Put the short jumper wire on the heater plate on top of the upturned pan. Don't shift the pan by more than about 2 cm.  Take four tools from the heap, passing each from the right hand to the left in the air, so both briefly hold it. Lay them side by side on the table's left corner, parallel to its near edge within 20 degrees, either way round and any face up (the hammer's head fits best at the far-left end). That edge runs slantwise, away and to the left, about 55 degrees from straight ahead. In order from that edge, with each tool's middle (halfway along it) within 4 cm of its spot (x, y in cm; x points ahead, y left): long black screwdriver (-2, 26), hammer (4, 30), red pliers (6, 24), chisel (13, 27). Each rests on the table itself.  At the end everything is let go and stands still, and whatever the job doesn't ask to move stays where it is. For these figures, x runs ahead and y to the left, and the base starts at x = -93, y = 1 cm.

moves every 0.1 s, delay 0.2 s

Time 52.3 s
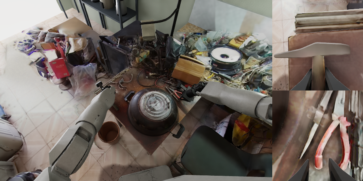C558 R581726376468592522554499584029e633609285 L436724379467587536574501567018e447627263 E488558

R498506498 L500503500
R498505499 L500502501
R500505499 L500502501
R500502499
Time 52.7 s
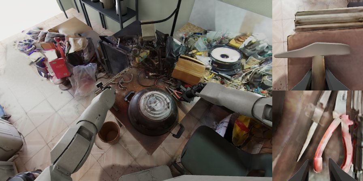C558 R581728375468592521554499584029e632610285 L436726378466587536574501567018e448626264 E488558

hold
hold
hold
R499500499499500500471 L500501499501500499514
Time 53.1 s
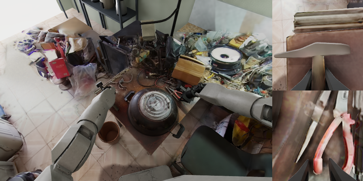C558 R582729376468592521554499584029e631611286 L436726379466587536574501567018e449626264 E488558

R499500499499500500471 L500501499500500499510
R500499500500500500485 L499501498500500500509
R501499500500501500488 L499501497
R500498500500500500488 L498501497
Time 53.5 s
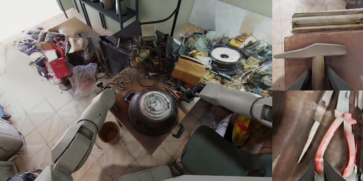C558 R581729375468592520553500585013e631611286 L436726380467587538575499567027e449626264 E488558

R501499500500500499488 L499501498
R502499500 L501497498
R502498500 L500494498
R502492500 L500485499
R500485500 L497479498500500499500
